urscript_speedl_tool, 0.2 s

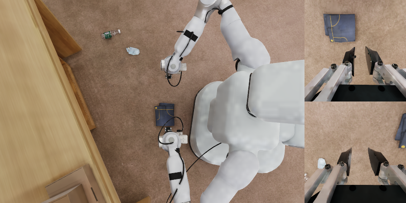R 103 1164 397, -1 99 14, 2 14 -99, 31. L 97 1139 1, 0 99 13, -1 13 -99, 21. Camera 1441, 0 98 18, 100 0 0

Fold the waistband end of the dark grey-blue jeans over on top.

halt
